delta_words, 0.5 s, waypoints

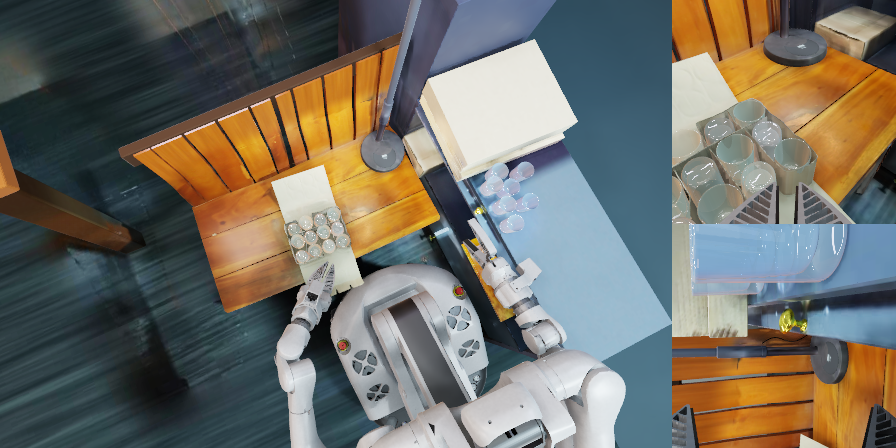R 397 1159 161, -40 37 84, 17 93 -33, 119. L -22 1306 67, 30 64 70, 93 -3 -37, 12. Camera 1468, 0 99 16, 100 0 0

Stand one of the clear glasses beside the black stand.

L right 15 down 62 away 99 tipnear 7 cw 30 tipleft 2 open 1
